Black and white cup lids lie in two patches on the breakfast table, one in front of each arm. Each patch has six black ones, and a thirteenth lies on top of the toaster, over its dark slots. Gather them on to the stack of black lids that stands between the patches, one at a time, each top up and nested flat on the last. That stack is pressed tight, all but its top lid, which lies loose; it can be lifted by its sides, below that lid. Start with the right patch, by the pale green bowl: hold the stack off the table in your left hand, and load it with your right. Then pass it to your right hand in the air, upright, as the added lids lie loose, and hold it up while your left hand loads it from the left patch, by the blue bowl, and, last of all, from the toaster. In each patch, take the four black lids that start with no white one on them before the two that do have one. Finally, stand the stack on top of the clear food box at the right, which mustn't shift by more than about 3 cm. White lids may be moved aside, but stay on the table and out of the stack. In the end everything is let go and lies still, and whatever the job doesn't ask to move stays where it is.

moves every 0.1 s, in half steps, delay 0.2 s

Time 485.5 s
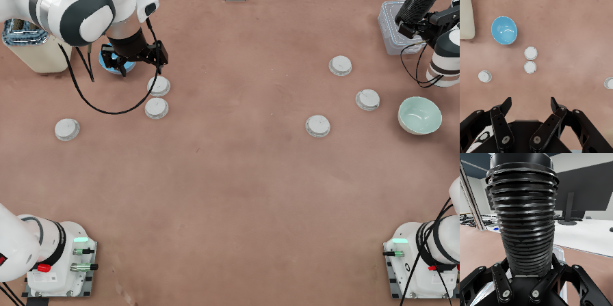C568 R654735483461526588592500540089e701687325 L439685383500600500600500506088e374590287

R507496460
R512492447
R517488437
R523480420
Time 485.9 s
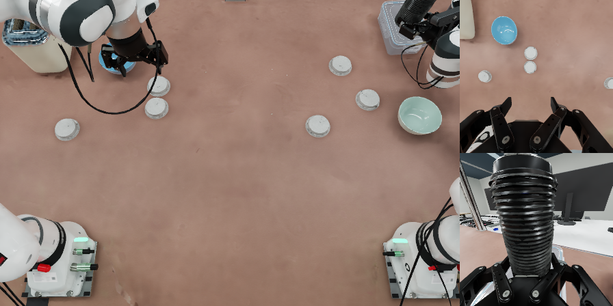C568 R655734482462526589592500539089e702687323 L439685383500600500600500506088e374590287

R528474406
R528458400
R526446400496496496500
R522420403496496496500
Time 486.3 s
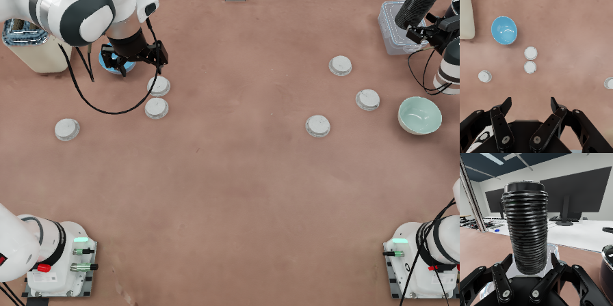C568 R660731474463524590592501538089e706686316 L439685383500600500600500506088e374590287

R518400407494496496500
R508422428492496497500
R498458446490496497500
R493494463490496497500
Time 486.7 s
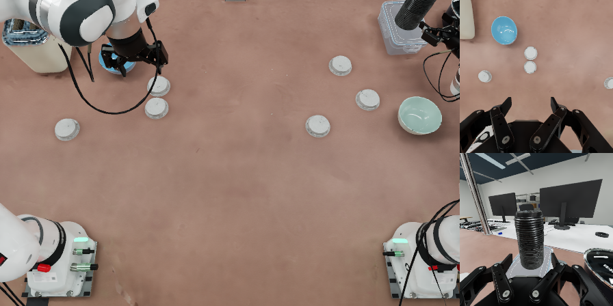C568 R664721465463522590592500538089e711680306 L439685383500600500600500506088e374590287

R490510477490496497500
R493514483492498499500
R495514484492498499500
R497512486492498499500
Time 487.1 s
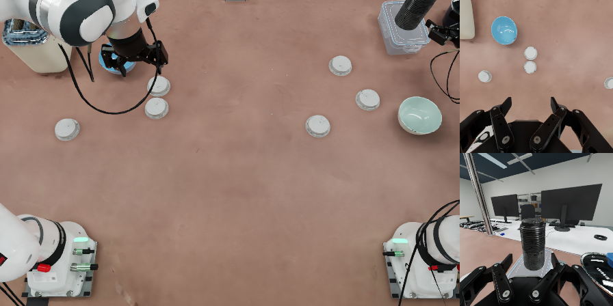C568 R665714461462522590592499539089e713673301 L439685383500600500600500506088e374590287

R501506488494498498500
R503502490
R502498494
R500498496
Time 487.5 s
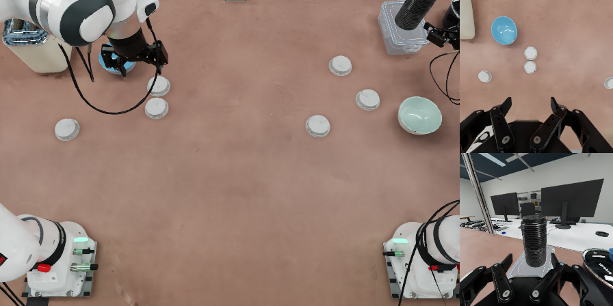C568 R664716459461525589592501540089e713672301 L439685383500600500600500506088e374590287

hold
hold
hold
hold
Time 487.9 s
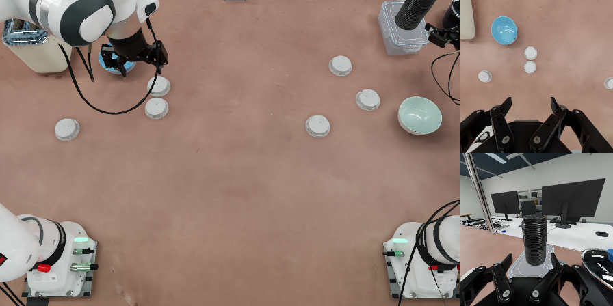C568 R664716458461527588592500540089e713669301 L439685383500600500600500506088e374590287

hold
hold
hold
hold
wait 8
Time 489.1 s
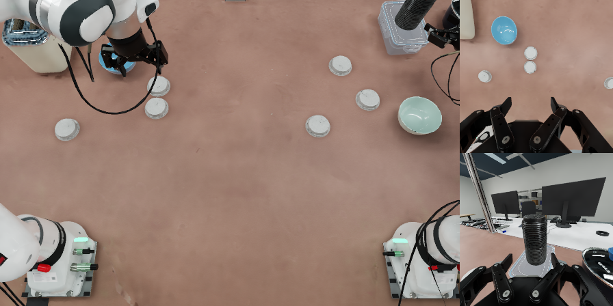C568 R664716458461527588591500540089e713669301 L439685383500600500600500506088e374590287

done
